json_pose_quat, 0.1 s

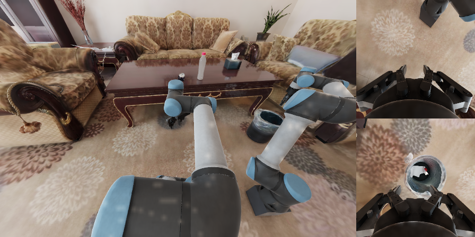R 632 -609 413, -1 0 -100, -58 82 0, 85. L 356 340 434, 1 0 -100, -58 82 0, 51. Camera -164 346 972, 74 -3 -68, -3 -100 1
{"right": {"position": [0.632, -0.609, 0.413], "rotation": [0.003, 0.302, -0.953, -0.001], "gripper": 0.085}, "left": {"position": [0.356, 0.340, 0.434], "rotation": [0.002, -0.302, 0.953, -0.001], "gripper": 0.051}}

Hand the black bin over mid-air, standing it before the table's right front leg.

{"right": {"position": [0.632, -0.606, 0.415], "rotation": [0.002, 0.302, -0.953, 0.000]}, "left": {"rotation": [0.003, -0.302, 0.953, -0.001]}}
